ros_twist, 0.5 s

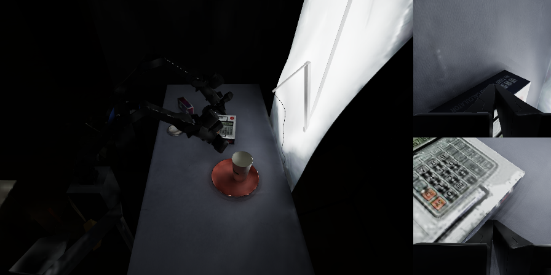R 568 -44 26, 60 34 -72, 57 -81 10, 0. L 598 154 35, 61 -27 -74, 76 -7 65, 1. Camera 520 -871 849, -2 72 -69, 100 2 -1

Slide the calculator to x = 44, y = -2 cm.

right_twist: {linear: {x: -0.022, y: -0.051, z: -0.001}, angular: {x: 0.00, y: -0.01, z: 0.06}}
right_gripper: {position: 0.003}
left_twist: {linear: {x: -0.034, y: -0.049, z: 0.002}, angular: {x: 0.00, y: 0.00, z: 0.05}}
left_gripper: {position: 0.003}
